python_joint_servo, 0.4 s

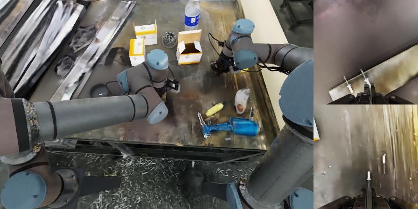R joints 89 -61 98 -127 -90 -173, 624 -314 38, 0 0 -100, -12 -99 0, 10. L joints 34 -65 103 -127 -90 70, 437 23 47, -1 0 -100, 81 -58 0, 4. Camera 65 -6 757, 43 5 -90, 5 -100 -3
right.servo_j([1.562, -1.068, 1.703, -2.218, -1.573, -3.022])
right.gripper.move(0.010)
left.servo_j([0.585, -1.138, 1.789, -2.220, -1.567, 1.218])
left.gripper.move(0.004)

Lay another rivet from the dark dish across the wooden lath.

right.servo_j([1.560, -1.032, 1.717, -2.263, -1.573, -3.024])
left.servo_j([0.584, -1.111, 1.811, -2.268, -1.567, 1.225])
left.gripper.move(0.000)
